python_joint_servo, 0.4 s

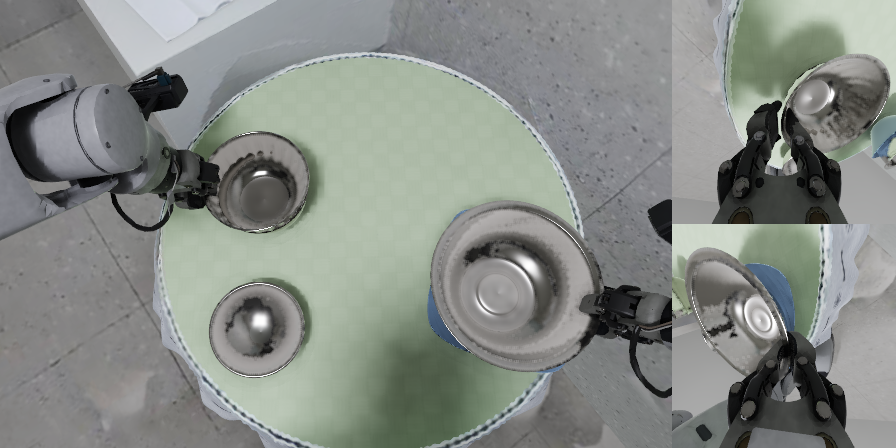R joints 35 -15 -28 -107 41 30 54, 427 -265 81, 26 45 -85, -10 -87 -49, 2. L joints 135 44 -132 -97 -64 34 -35, 490 235 75, 27 -19 -95, 24 -94 25, 5. Camera 242 11 715, 34 7 -94, 20 -98 0
right.servo_j([0.614, -0.263, -0.489, -1.860, 0.724, 0.522, 0.947])
right.gripper.move(0.002)
left.servo_j([2.353, 0.768, -2.295, -1.686, -1.110, 0.598, -0.619])
left.gripper.move(0.005)

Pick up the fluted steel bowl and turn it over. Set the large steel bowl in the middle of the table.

right.servo_j([0.634, -0.209, -0.498, -1.833, 0.673, 0.482, 1.010])
right.gripper.move(0.000)
left.servo_j([2.307, 0.689, -2.225, -1.662, -1.025, 0.534, -0.698])
left.gripper.move(0.000)
